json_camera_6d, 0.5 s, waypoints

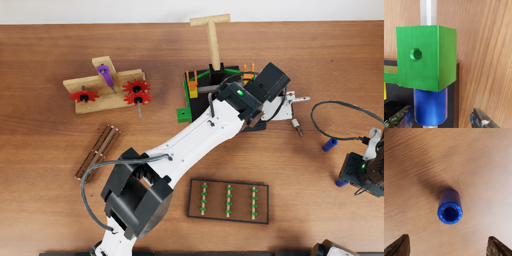R 400 123 797, 8 25 97, 90 40 -17, 50. L 153 -47 817, 24 -5 97, 11 99 2, 38. Camera 881, -2 -37 -93
{"right": {"position": [0.400, 0.123, 0.797], "rotation": [0.429, -0.883, 0.189, 0.900, 0.400, -0.175], "gripper": 0.050}, "left": {"position": [0.153, -0.047, 0.817], "rotation": [0.964, -0.104, -0.246, 0.114, 0.993, 0.024], "gripper": 0.038}}

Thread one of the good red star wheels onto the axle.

{"right": {"position": [0.400, 0.123, 0.797], "rotation": [0.429, -0.883, 0.189, 0.900, 0.400, -0.174], "gripper": 0.051}, "left": {"position": [0.100, -0.047, 0.760], "rotation": [0.963, -0.128, -0.237, 0.132, 0.991, 0.001], "gripper": 0.039}}
